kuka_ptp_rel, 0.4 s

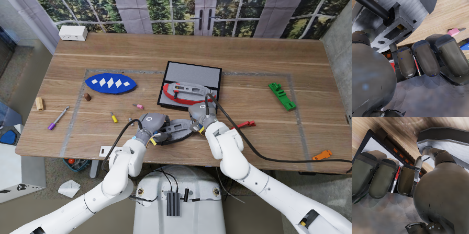R joints -47 -41 -47 -129 -66 -37 47, 462 -68 65, 1 0 -100, -99 13 -1, 14, tips -62 -152 224, -62 -177 225, -31 -144 132, -12 -150 120, 3 -158 114. L joints 57 42 47 -131 55 44 -22, 434 34 58, 6 -26 -96, 98 21 0, 28, tips -67 146 221, -66 184 222, -29 146 128, -12 151 120, 5 160 111. Camera 121 -9 855, 42 1 -91, 0 -100 -2

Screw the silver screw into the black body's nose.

R: PTP_REL {A1 -0.09, A2 -0.16, A3 0.10, A4 -0.24, A5 -0.02, A6 -0.28, A7 -0.16}
R: GRIP(29.2)
R: SET_thumb({thumb_x -3.6, thumb_y 5.8, thumb_z 2.1})
R: SET_index({index_x -2.1, index_y -4.6, index_z 1.5})
L: PTP_REL {A1 -0.06, A2 0.09, A3 -0.07, A4 0.02, A5 0.04, A6 0.08, A7 -0.12}
L: GRIP(0.0)
